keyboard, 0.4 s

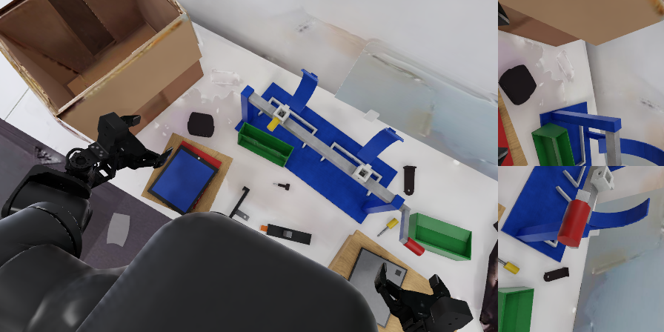R 359 758 -79, 17 58 79, 98 2 -22, 107. L -220 756 237, 57 57 59, 72 1 -70, 107. Camera 966, 0 98 20, 100 0 0

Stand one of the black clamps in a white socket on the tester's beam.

L> d31 f14 s26 k1 e6 j4 x6
